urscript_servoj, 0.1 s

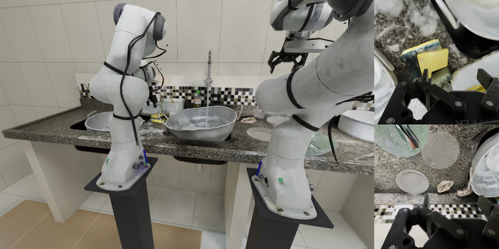R joints -4 -62 -7 -161 -2 125 -8, 345 -358 573, 46 1 -89, 0 100 1, 88. L joints -19 26 34 -117 -35 141 71, 606 442 295, 14 -9 -99, 54 84 0, 88. Camera -538 -53 628, 91 17 -37, 18 -98 0
servoj([-0.0654, -1.0886, -0.1240, -2.8050, -0.0392, 2.1879, -0.1463]) # right
rq_move(0) # right
servoj([-0.3292, 0.4556, 0.5976, -2.0421, -0.6124, 2.4696, 1.2328]) # left
rq_move(0) # left

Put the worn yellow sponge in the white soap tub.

servoj([-0.3584, 0.3732, 0.5999, -2.1509, -0.6555, 2.5317, 1.1949]) # left
